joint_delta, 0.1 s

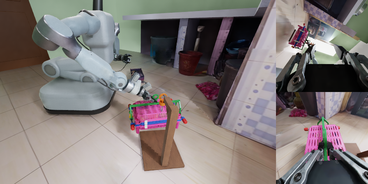R joints -94 10 12 108 71 8 13, 433 -386 258, 79 14 -59, 17 -99 -1, 9. L joints 69 -6 49 -113 -138 7 71, 225 172 399, 69 -71 9, 25 35 90, 61. Camera 328 -1060 712, -2 87 -49, 100 3 0

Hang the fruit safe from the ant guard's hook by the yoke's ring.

R480472513458527532466491 L500500500500500500500501
